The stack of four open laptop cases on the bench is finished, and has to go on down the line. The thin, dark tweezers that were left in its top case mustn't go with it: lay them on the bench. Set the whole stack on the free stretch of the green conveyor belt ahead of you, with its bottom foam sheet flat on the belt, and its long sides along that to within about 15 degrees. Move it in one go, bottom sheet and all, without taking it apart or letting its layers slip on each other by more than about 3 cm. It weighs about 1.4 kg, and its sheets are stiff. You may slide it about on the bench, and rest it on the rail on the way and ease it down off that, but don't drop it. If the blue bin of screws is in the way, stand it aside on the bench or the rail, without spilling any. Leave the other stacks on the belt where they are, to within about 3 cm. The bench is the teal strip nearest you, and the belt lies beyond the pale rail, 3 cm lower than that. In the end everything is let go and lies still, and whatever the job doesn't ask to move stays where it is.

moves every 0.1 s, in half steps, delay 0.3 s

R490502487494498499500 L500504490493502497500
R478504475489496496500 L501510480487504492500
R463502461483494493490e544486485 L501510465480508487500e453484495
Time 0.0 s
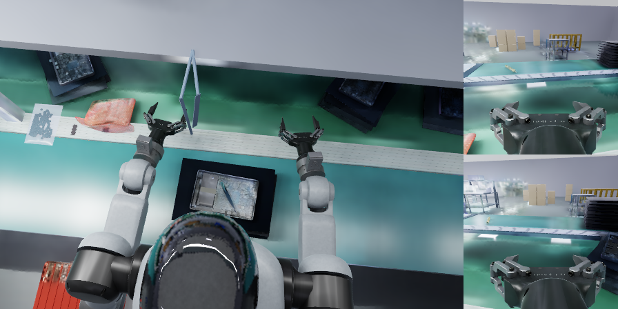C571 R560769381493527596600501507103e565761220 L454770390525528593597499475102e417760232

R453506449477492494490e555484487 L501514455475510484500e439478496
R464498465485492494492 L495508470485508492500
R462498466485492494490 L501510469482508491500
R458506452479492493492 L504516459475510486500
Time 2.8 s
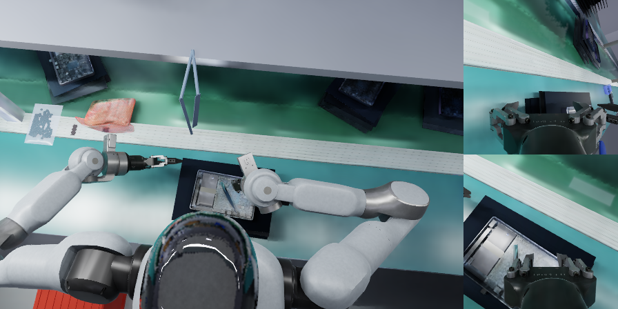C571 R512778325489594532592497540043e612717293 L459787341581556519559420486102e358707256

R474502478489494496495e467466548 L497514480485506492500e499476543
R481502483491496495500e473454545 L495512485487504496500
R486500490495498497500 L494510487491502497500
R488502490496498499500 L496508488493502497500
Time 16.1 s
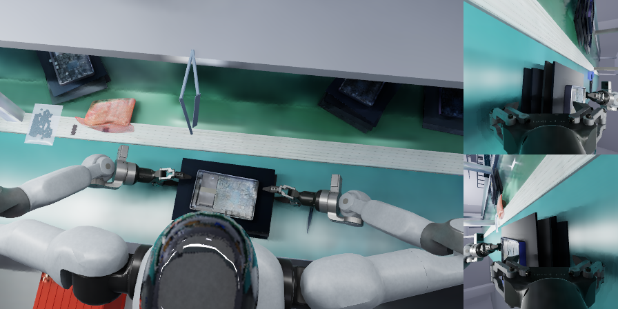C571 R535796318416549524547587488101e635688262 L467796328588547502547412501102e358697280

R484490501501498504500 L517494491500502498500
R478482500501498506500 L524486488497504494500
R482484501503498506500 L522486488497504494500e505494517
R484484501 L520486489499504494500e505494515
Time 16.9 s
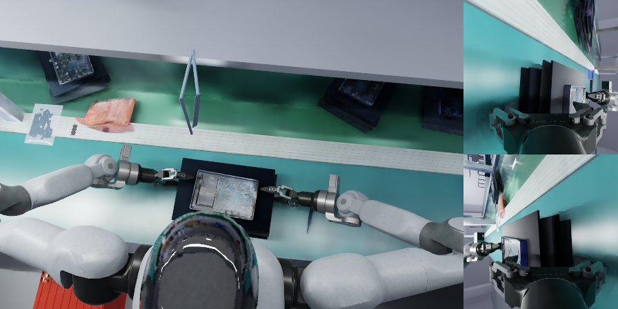C571 R533796318416548524547588488103e635688262 L469796328588548502548412501102e359697281

R484484501 L520488489499504494500
R484484501 L520486489
R484486501 L520486489
R484486501 L520488489
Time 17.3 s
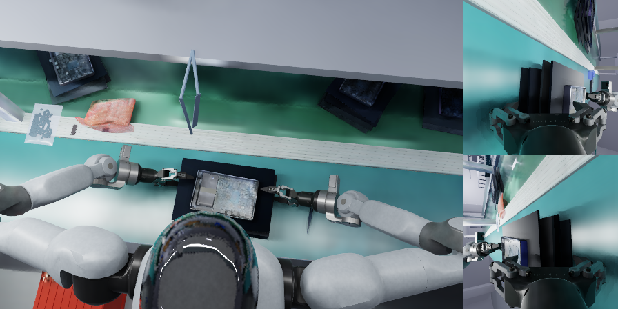C571 R533796318416548524547588488103e635688262 L469796328588547502547412501102e359697281

R470472501501496508500 L536474486498504490500
R456460503502496512500 L552460484498504486500
R458456503506496511500 L550458484500504486500
R458454501508496511500 L548454482504504485500
R460454515508496511500 L550454496504504485500
R462454528506496513500 L550454510500506486500
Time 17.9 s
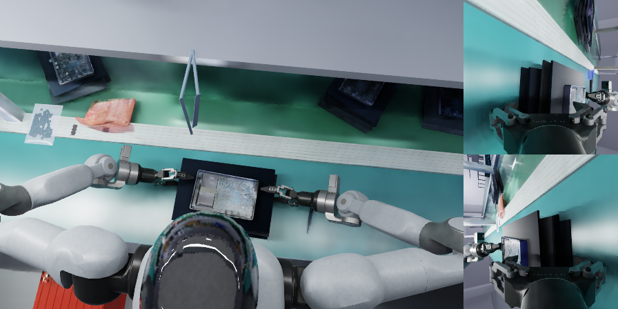C571 R533796318416548524547588488103e635688263 L469796328588547502547412501102e359697281

R464454552506496513500 L552454534500506486500
R464452565506496511500 L554454548502504486500
R462452551506496511500 L552456532500504486500
R460456539506494511500 L550460520498504486500e516502538
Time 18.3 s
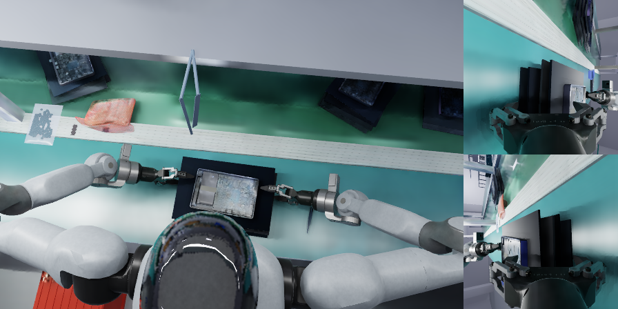C571 R533795321416548524547588489103e634688263 L469796330588548502548412499102e359697282

R461458535504494514500 L551462516498504486500e517500540
R460454531504496514500e494508515 L550458510500504486500
R460460518502496512500 L548462498495504485500
R461468508498496512500 L549468488492506485500
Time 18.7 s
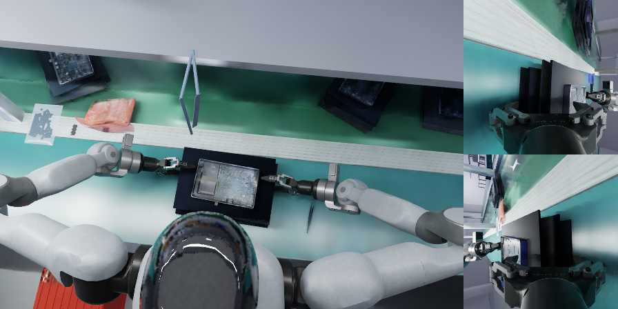C571 R534795329416549524548587490103e633689268 L470795338588548503548412499102e361699286

R466472505498498511500 L543472489494506489500
R468472505502498510500 L537472490496504490500
R472474504501498508500 L533476489498504490500e508488525
R476478504501498506500 L529480489499504492500e508486525
